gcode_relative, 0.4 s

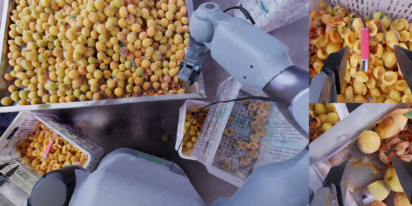R 458 -44 485, -30 -6 -95, 17 98 -11, 49. L -152 638 402, 54 0 -84, 1 -100 0, 50. Camera 209 29 1146, 17 5 -98, 29 -96 0

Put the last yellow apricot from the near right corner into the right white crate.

T1 G91 G1 X-0.6 Y0.7 Z-4.3 A-0.1 B0.2 C0.1 S49.6
T2 G91 G1 X0.0 Y0.0 Z0.0 A0.0 B0.0 C0.0 S50.3
